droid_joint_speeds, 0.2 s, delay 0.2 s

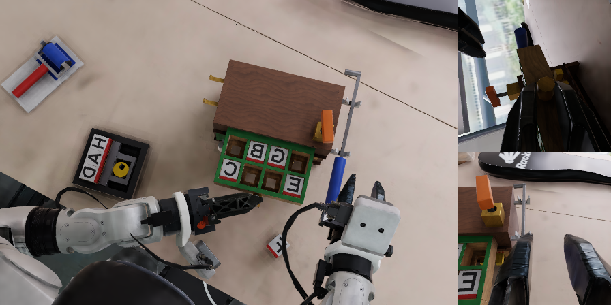R joints -29 -78 26 -47 91 18 -49, 307 -131 161, 89 21 -40, 23 -97 2, 28. L joints -11 43 -45 -39 72 8 -18, 227 -16 96, 65 -72 -24, -7 25 -97, 14. Camera 146 -27 832, 17 10 -98, 50 -87 0

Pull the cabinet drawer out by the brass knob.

[0.00, 0.00, 0.00, 0.00, 0.00, 0.00, 0.00, 0.66, 0.00, 0.01, 0.00, 0.00, 0.00, 0.00, 0.00, 1.00]
